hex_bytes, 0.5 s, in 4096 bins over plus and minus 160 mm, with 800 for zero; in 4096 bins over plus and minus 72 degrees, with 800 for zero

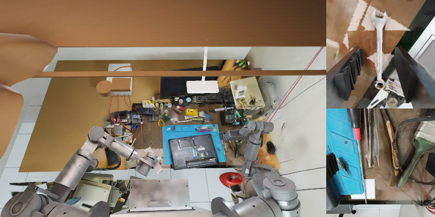R 529 1179 357, 2 100 -1, 100 -2 4, 96. L -32 1248 209, 4 100 3, 51 0 -86, 34. Camera 1269, 2 89 46, 100 -2 0

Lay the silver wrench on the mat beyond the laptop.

8008008008008008000008018058417FF7FF7FBBF6
